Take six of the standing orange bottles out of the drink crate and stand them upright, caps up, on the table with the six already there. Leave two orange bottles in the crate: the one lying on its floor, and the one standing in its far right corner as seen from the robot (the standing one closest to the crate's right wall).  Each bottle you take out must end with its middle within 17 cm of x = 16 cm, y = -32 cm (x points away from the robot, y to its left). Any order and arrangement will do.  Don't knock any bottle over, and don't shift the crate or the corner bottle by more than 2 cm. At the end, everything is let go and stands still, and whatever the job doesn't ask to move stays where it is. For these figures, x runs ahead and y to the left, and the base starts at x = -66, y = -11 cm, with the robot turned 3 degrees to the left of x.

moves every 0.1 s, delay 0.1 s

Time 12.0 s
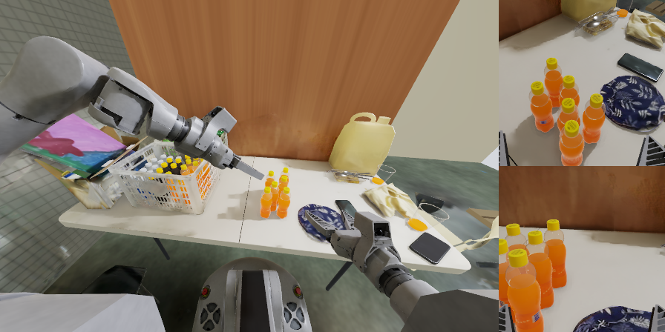C533 R569603342502542591600498499119e552563175 L501571354560568542561495421118e383525280 E500533

B520490503
B516492503
B511494502
B507496501
hold
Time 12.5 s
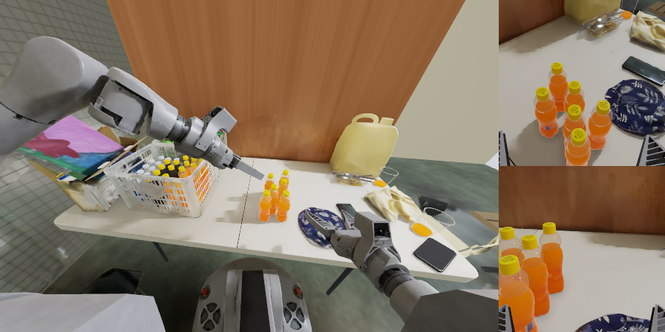C533 R569602339502542591600498499119e551562173 L501570352560568542561495421118e382524278 E500533

hold
hold
hold
L491501503499499502460
L483501507497499504460
L479501509497499505460
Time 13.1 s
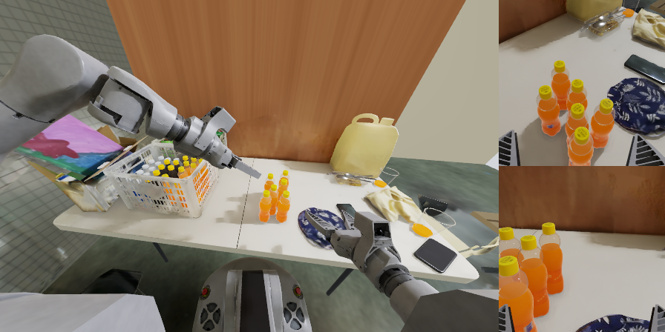C533 R568602339502542591600498499119e551562172 L499570352559570541561495421088e382523278 E500533

L480499510498499504470
L475501511497498504479
L469502514496496505500e500483498
L466502516496495506500e500480497
L464495519498494505500
